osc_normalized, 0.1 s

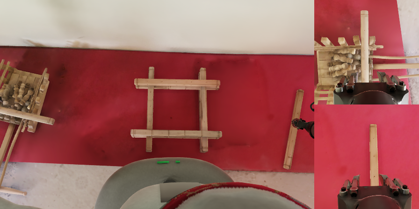R 372 -537 92, 33 -8 -94, -25 -97 -1, 45. L 381 644 227, 1 4 -100, -98 19 0, 46. Camera 114 47 1247, 27 1 -96, 2 -100 0

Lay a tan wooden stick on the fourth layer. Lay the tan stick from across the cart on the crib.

[-0.006, -0.016, -0.003, 0.000, 0.000, 0.000, 0.05, 0.004, 0.018, -0.003, 0.000, 0.000, 0.000, 0.06]
